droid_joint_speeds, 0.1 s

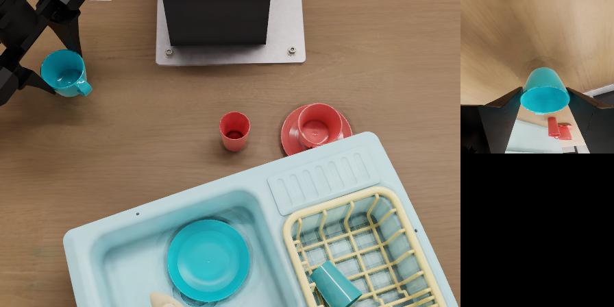R joints -68 122 54 -37 -17 51, 140 -211 61, 18 34 -92, -86 52 3, 54. Camera 539 11 787, -36 1 -93, 2 100 0

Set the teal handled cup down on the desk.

[0.04, 0.13, -0.09, 0.24, -0.02, 0.07, 0.84]
